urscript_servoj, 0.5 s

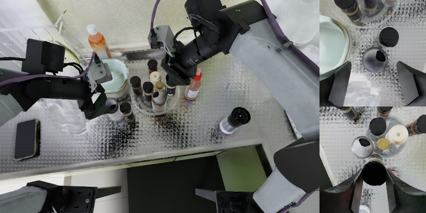R joints 28 112 113 -65 -31 -45, 358 -43 200, 8 63 -77, 99 -16 -3, 37. L joints -11 80 62 -41 35 44, 303 175 147, 31 -64 -70, -90 -43 -1, 79. Camera 65 -13 618, 42 1 -91, 3 -100 0
servoj([0.4898, 1.9620, 1.9749, -1.1405, -0.5466, -0.7847]) # right
rq_move(147) # right
servoj([-0.1836, 1.3978, 1.0839, -0.7108, 0.6115, 0.7719]) # left
rq_move(24) # left

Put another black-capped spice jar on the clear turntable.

servoj([0.4831, 1.9473, 1.6925, -0.8828, -0.5600, -0.7990]) # right
rq_move(185) # right
servoj([-0.1857, 1.4035, 1.0816, -0.7140, 0.6109, 0.7713]) # left
rq_move(23) # left
